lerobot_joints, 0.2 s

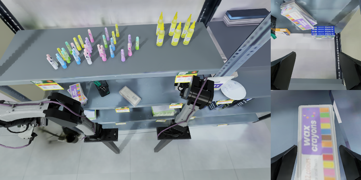R joints -24 101 28 49 -14 -6, 386 -364 45, 91 -14 -39, -16 -99 -1, 86. L joints 91 93 89 -86 27 -89, 102 515 228, 46 1 -89, -2 100 0, 87. Camera -199 15 880, 52 -1 -85, -3 -100 -1
{"right_j1.pos": -24.3, "right_j2.pos": 101.1, "right_j3.pos": 28.5, "right_j4.pos": 49.0, "right_j5.pos": -14.2, "right_j6.pos": -5.8, "right_grip.pos": 99, "left_j1.pos": 91.3, "left_j2.pos": 93.1, "left_j3.pos": 89.2, "left_j4.pos": -86.4, "left_j5.pos": 27.4, "left_j6.pos": -89.4, "left_grip.pos": 100}

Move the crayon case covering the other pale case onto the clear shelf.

{"right_j1.pos": -24.3, "right_j2.pos": 101.1, "right_j3.pos": 28.4, "right_j4.pos": 49.1, "right_j5.pos": -14.2, "right_j6.pos": -5.8, "right_grip.pos": 75, "left_j1.pos": 91.3, "left_j2.pos": 93.1, "left_j3.pos": 89.2, "left_j4.pos": -86.4, "left_j5.pos": 27.4, "left_j6.pos": -89.4, "left_grip.pos": 100}
